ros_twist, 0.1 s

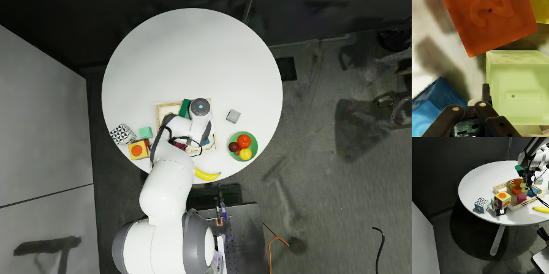R 632 -75 40, 1 0 -100, 90 -43 1, 53. Camera 465 -69 1020, 10 -2 -100, -11 -99 1

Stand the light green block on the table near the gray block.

twist: {linear: {x: -0.019, y: -0.002, z: 0.028}, angular: {x: 0.00, y: 0.04, z: 0.00}}
gripper: {position: 0.013}
